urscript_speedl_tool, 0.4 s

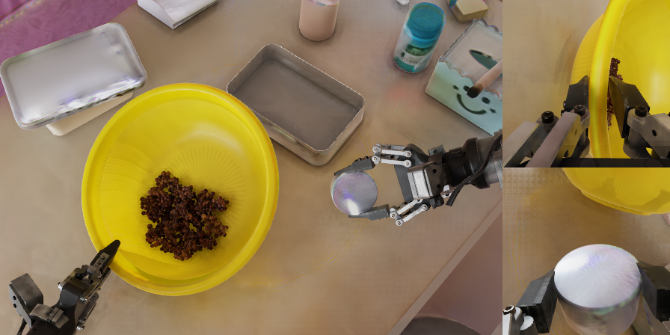R 141 778 369, -86 51 0, -32 -55 77, 64. L -195 797 289, 37 34 87, 26 -93 25, 19. Camera 853, 0 88 47, 100 0 0

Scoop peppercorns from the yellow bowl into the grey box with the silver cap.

speedl(in_tool([0.007, 0.057, 0.008, 0.16, -0.07, -0.70]), a=5) # right
rq_move(188) # right
speedl(in_tool([0.004, 0.039, -0.012, 0.53, 0.00, 0.19]), a=5) # left
rq_move(255) # left
